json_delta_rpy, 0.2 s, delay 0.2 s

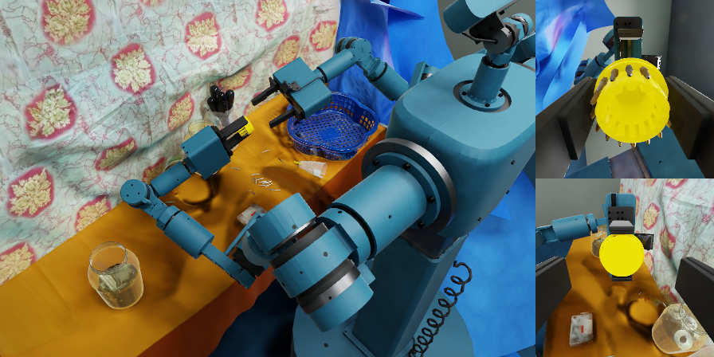R 449 88 333, 19 94 -30, 96 -11 25, 72. L 459 151 310, -15 -94 32, -19 34 92, 44. Camera -227 669 1022, 52 -45 -72, -66 -75 0

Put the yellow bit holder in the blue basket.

{"right": {"position": {"x": 3.4, "y": 22.8, "z": -9.2}}, "left": {"grip": 0.47}}
